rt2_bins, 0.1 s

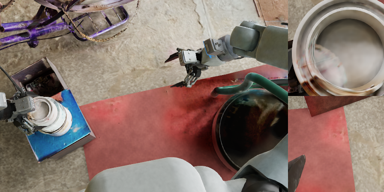R 400 -152 316, 0 72 -70, 100 0 0, 87. L 352 272 337, 5 -52 -86, -100 -9 0, 101. Camera 90 -6 1448, 22 -4 -97, -20 -98 0

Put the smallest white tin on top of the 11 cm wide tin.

0 128 128 128 128 128 128 38 128 130 130 128 128 128 0
